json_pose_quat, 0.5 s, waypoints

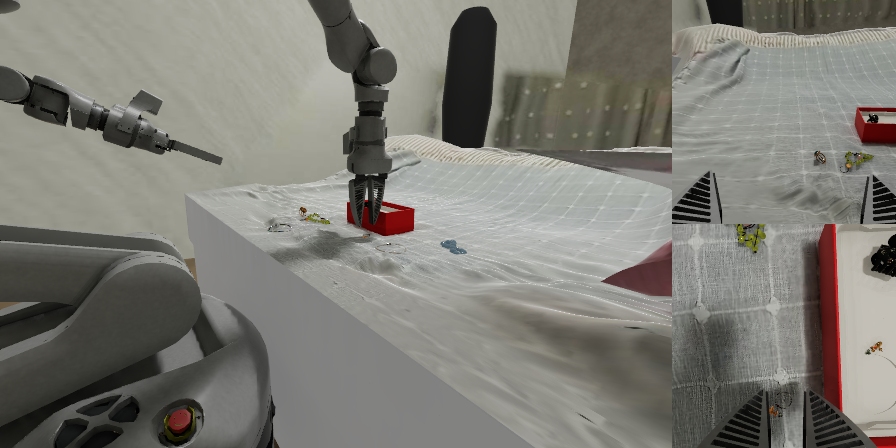R 608 -54 40, 2 5 -100, 99 -12 1, 30. L 337 273 180, 92 2 -38, 1 -100 -4, 119. Camera 119 -655 221, 54 81 -24, 83 -56 0
{"right": {"position": [0.608, -0.054, 0.040], "rotation": [0.014, -0.747, -0.664, -0.023], "gripper": 0.030}, "left": {"position": [0.337, 0.273, 0.180], "rotation": [0.017, -0.831, 0.006, -0.557], "gripper": 0.119}}

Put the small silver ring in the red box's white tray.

{"right": {"position": [0.606, -0.055, 0.029], "rotation": [0.014, -0.733, -0.680, -0.012]}}
